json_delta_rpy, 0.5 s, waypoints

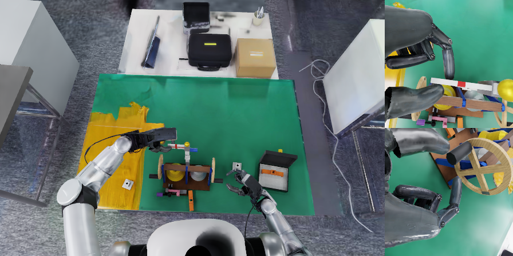R 352 -163 150, 8 97 -22, 99 -10 -7, 34, tips 73 131 68, 40 135 144, 26 99 68, 2 107 71, -20 113 68. L 461 83 297, -42 -63 -66, -87 49 9, 9, tips 44 -128 75, 7 -123 143, -8 -97 68, -29 -99 69, -49 -98 67. Camera 79 14 1326, 41 -2 -91, -3 -100 1

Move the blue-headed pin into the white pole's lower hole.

{"right": {"position": {"x": 62.4, "y": 81.4, "z": 100.6}, "rotation": {"roll": -15.8, "pitch": -13.5, "yaw": 0.7}, "grip": 0.32, "thumb": {"thumb_x": -0.3, "thumb_y": 0.2, "thumb_z": -0.2}, "index": {"index_x": 0.0, "index_y": -0.1, "index_z": 0.0}}, "left": {"position": {"x": 1.2, "y": 0.2, "z": 4.5}, "rotation": {"roll": 0.6, "pitch": -0.1, "yaw": -0.3}, "grip": 0.03, "thumb": {"thumb_x": 0.2, "thumb_y": 0.0, "thumb_z": 0.5}, "index": {"index_x": 0.0, "index_y": -0.1, "index_z": 0.1}}}
